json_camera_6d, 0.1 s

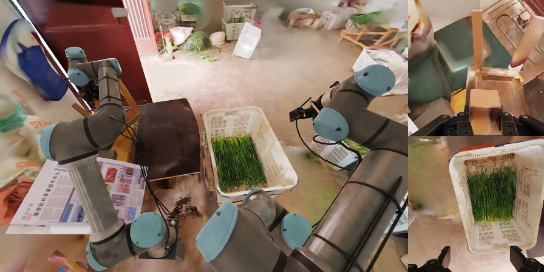R 407 -68 687, 2 20 98, -100 0 2, 88. L -676 -216 1028, -20 58 79, 39 -69 61, 39. Camera 1582, -1 -64 -77
{"right": {"position": [0.407, -0.068, 0.687], "rotation": [-0.005, 0.979, -0.204, -1.000, -0.002, 0.018], "gripper": 0.088}, "left": {"position": [-0.676, -0.216, 1.028], "rotation": [-0.897, -0.433, 0.092, 0.395, -0.689, 0.608], "gripper": 0.039}}

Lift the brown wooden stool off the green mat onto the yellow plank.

{"right": {"position": [0.407, -0.068, 0.687], "rotation": [-0.005, 0.979, -0.204, -1.000, -0.002, 0.018], "gripper": 0.088}, "left": {"position": [-0.672, -0.225, 1.022], "rotation": [-0.894, -0.439, 0.088, 0.399, -0.692, 0.602], "gripper": 0.000}}
